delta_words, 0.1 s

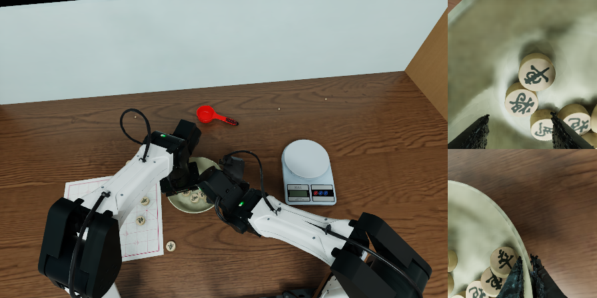R -18 712 298, -15 74 65, 97 24 -4, 8. L -130 724 286, -1 100 3, 97 0 24, 37. Camera 813, -2 87 50, 100 2 0

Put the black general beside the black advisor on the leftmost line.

R right 0 tipaway 0 close 8 L down 13 tipnear 1 open 1
